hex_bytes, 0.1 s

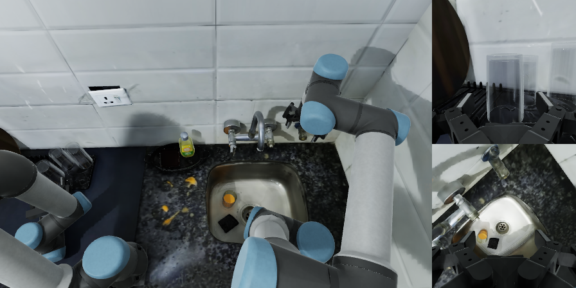R 284 731 488, 2 100 1, 79 -1 -61, 85. L -659 974 410, -34 0 94, 94 0 34, 85. Camera 1042, 0 86 52, 100 0 0

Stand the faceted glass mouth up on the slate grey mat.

8008008008008008000037E97FE86E800800800000
